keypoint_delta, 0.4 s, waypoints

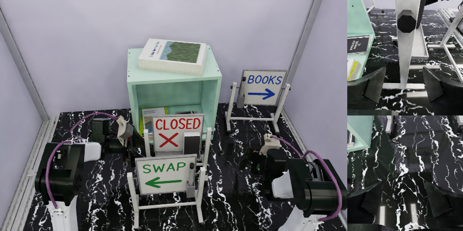R 316 871 670, -6 34 94, 99 16 0, 87. L -93 801 644, 100 7 4, 5 -3 -100, 77. Camera 926, 0 68 73, 100 0 0

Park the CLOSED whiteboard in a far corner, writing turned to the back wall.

R500500500 L500500503499501506499499497
